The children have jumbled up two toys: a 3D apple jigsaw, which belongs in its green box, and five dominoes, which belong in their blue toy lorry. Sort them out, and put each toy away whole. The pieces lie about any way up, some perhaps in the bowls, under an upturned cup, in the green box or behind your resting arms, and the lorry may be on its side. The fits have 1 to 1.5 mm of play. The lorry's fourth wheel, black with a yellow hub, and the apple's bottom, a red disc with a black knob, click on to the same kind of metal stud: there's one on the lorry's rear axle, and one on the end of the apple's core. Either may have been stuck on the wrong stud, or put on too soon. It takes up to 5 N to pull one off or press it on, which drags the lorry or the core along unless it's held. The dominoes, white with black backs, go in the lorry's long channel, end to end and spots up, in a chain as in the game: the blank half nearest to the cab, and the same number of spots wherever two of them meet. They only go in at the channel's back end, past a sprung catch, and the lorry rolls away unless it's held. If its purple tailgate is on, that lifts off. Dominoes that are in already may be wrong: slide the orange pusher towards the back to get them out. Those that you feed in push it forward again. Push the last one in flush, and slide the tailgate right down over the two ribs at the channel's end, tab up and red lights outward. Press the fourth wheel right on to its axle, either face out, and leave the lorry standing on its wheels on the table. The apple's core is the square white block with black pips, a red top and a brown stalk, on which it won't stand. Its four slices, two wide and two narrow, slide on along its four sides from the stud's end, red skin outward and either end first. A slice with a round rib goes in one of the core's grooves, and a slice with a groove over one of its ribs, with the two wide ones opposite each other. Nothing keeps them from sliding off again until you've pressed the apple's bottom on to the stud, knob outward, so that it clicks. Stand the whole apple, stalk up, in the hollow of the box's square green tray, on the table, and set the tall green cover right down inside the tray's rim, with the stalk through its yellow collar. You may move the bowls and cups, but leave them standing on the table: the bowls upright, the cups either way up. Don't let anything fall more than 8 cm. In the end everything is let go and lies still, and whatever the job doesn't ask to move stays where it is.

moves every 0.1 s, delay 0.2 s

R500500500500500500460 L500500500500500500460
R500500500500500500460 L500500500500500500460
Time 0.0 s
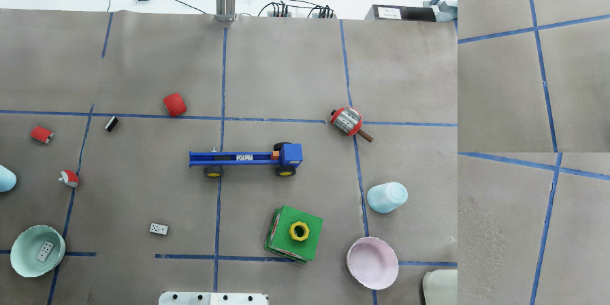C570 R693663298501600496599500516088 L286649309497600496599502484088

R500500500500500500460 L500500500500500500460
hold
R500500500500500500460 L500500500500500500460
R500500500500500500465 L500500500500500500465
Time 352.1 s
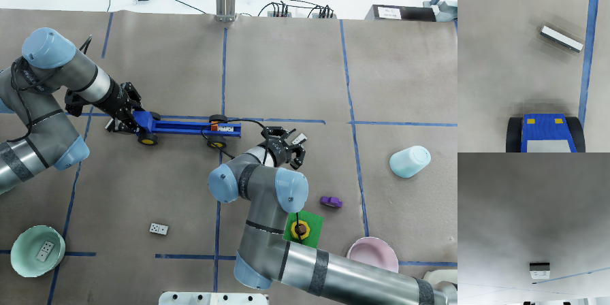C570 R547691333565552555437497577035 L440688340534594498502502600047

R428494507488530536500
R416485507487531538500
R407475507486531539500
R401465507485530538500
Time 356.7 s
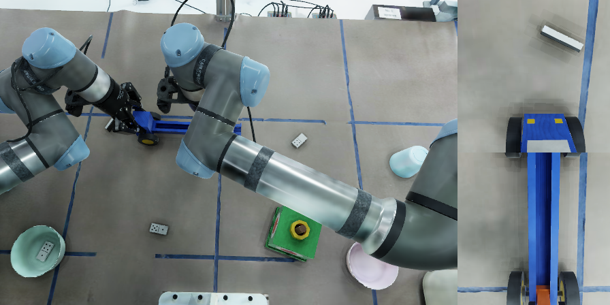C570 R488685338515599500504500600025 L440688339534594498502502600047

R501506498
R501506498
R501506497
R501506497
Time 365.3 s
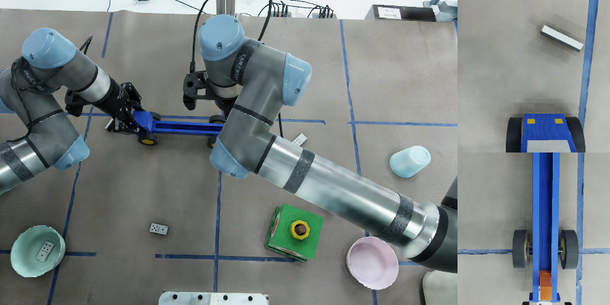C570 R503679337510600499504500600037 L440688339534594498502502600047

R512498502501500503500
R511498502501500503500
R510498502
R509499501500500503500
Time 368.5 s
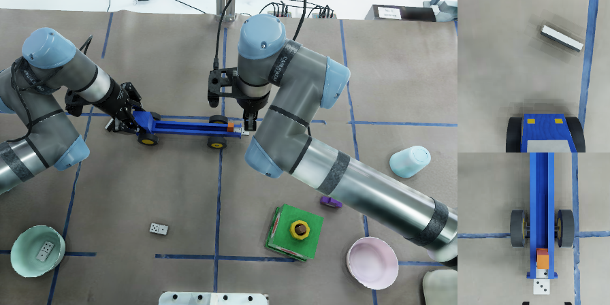C570 R511679337500600500505500600037 L440688339534594498502502600047

R499519498
R499517498
R499516498
R499513498
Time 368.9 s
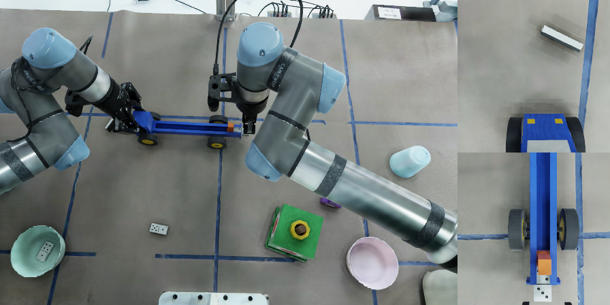C570 R511683337500600500505500600037 L440688339534594498502502600047

R499512498
R499511498
R499511498
R499511498
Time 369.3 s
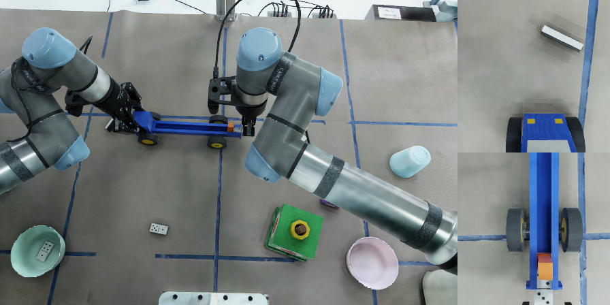C570 R511686337500600500505500600037 L440688339534594498502502600047

R499510498
R500509498
R500508498
R500508498
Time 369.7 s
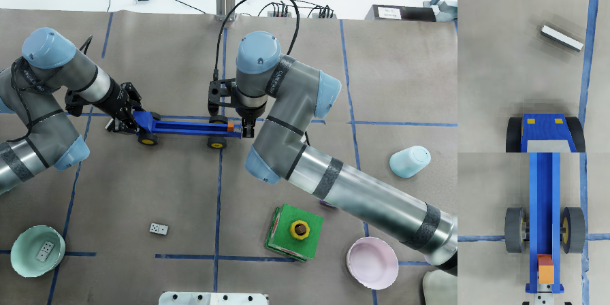C570 R511688337500600500505500600037 L440688339534594498502502600047

R500508498
R499507498
R499507498
R499507498
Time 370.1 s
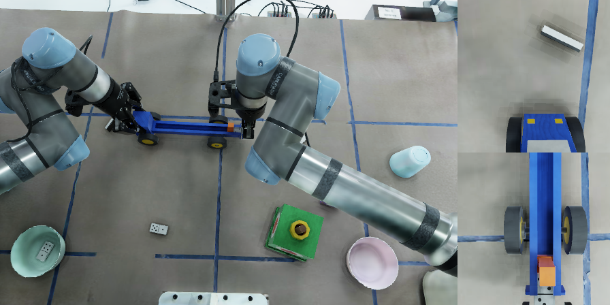C570 R511690337500600500505500600037 L440688339534594498502502600047

R499506499
R499506499
R499505499
R499505498
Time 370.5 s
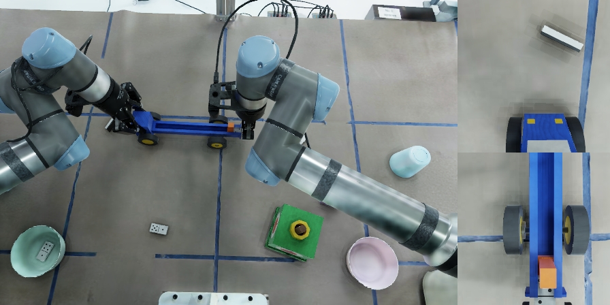C570 R511691337500600500505500600037 L440688339534594498502502600047

R498505498
R498506498
R499505498
R499504499
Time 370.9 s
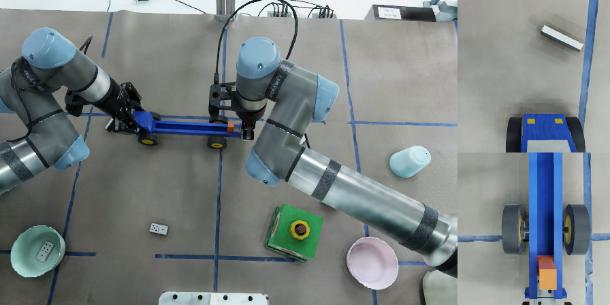C570 R511692337500600500505500600037 L440688339534594498502502600047

R499503499
R499503499
R498502498
R498502498
R498501498
R498501499501500500464
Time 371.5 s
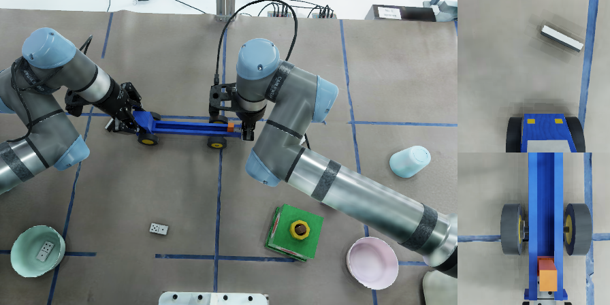C570 R511693337501600500505500600037 L440688339534594498502502600047

R499500499501500500464
R499500500501500500464
hold
R500499500500500500476
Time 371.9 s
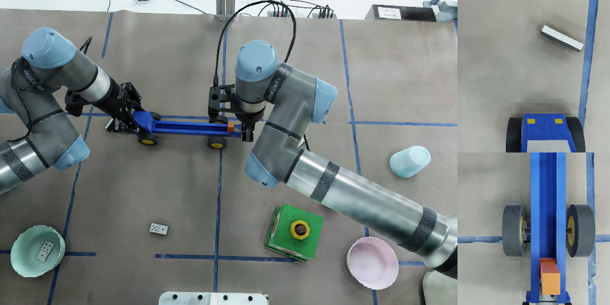C570 R511693336501600500505500600031 L440688339534594498502502600047

R500499500500500500479
R501499500500500500479
R501500500500500500479
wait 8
R501500501
R503500500
R506500500
R509500500
R510499500
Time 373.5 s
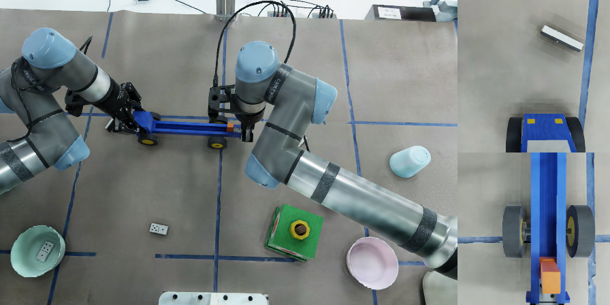C570 R511693336501600501504499600022 L440688339534594498502502600047

R511499500
R511499500
R509499500
R508499500
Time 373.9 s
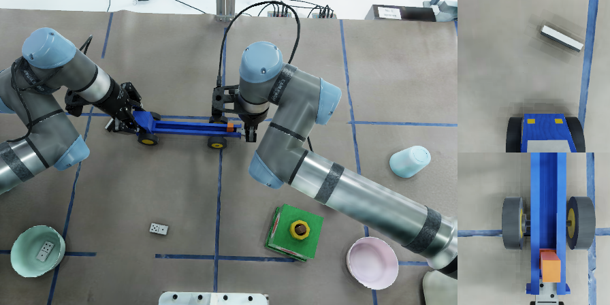C570 R513693336501600501504499600022 L440688339534594498502502600047

R507498500
R507498500
R507498500
R506497500
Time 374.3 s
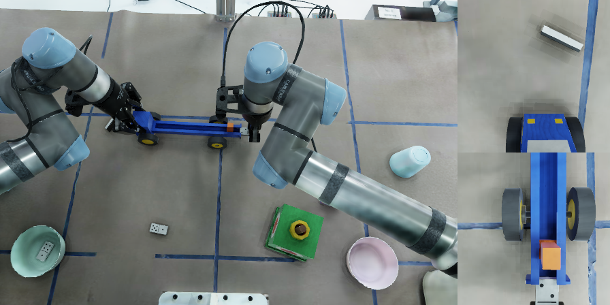C570 R515693336501600501504499600022 L440688339534594498502502600047

R504497500
R507493500
R510490500
R509490500
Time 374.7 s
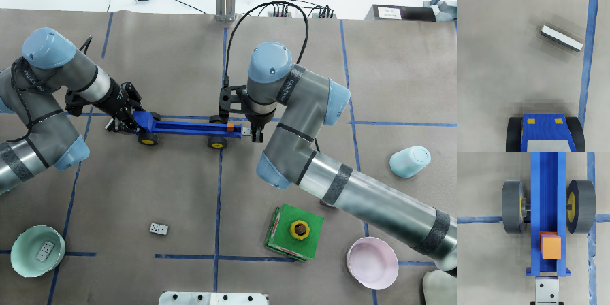C570 R517693336501600500505500600022 L440688339534594498502502600047

R506492500
R503494501
R501496501
R500497501
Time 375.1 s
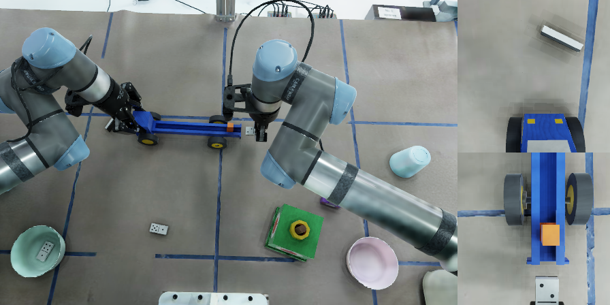C570 R519691336501600500505500600022 L440688339534594498502502600047

R499498500
R499498500
hold
hold
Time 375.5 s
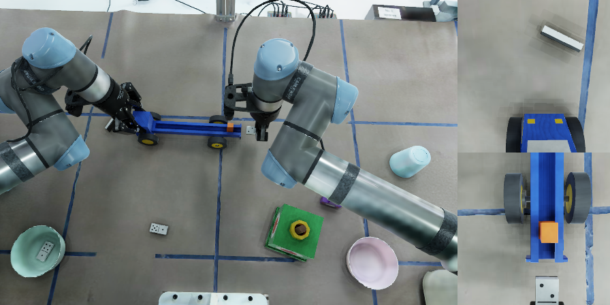C570 R520691336501600501505499600022 L440688339534594498502502600047

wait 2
R528507516
R580518542499499499490
R608522553
R597520546
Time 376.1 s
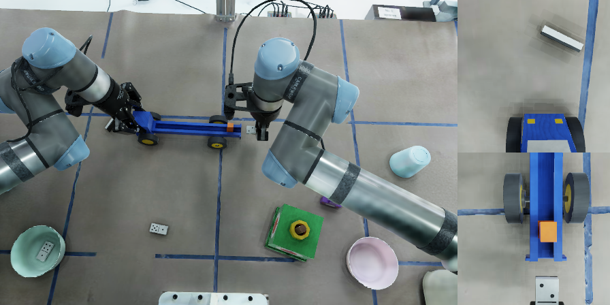C570 R521691337501600501504499600022 L440688339534594498502502600047

R570514532
R541508518
R521505509
R510503504
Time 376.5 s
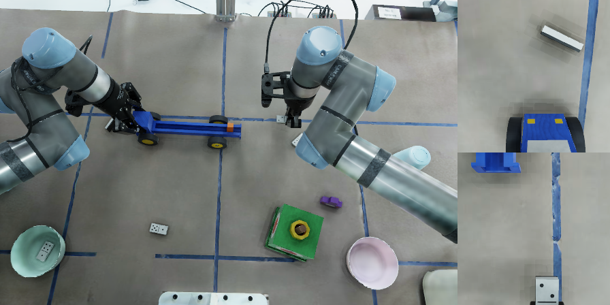C570 R543695347501600500504500600022 L440688339534594498502502600047

R505502502
R502501500
hold
hold
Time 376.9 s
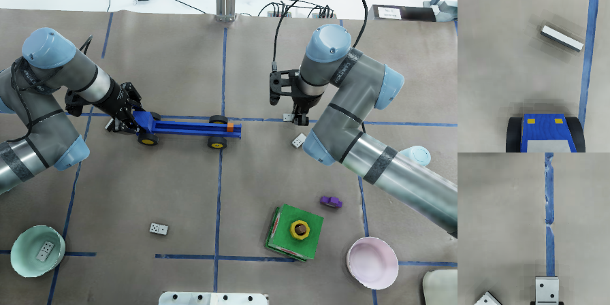C570 R547696349501600500504500600022 L440688339534594498502502600047

hold
R499501499
R499502499
R499503499
R499504499
R499505499
R498505499
R498505499
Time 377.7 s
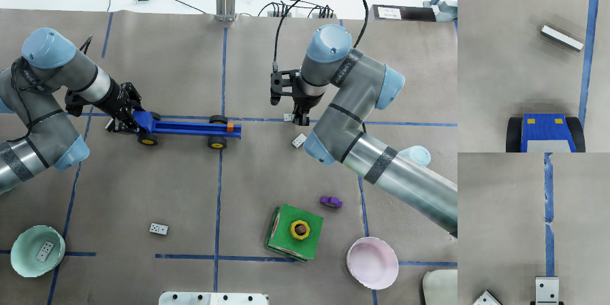C570 R548696349501600500504500600022 L440688339534594498502502600047

R498504499
R498504499
R498504499
R497504500
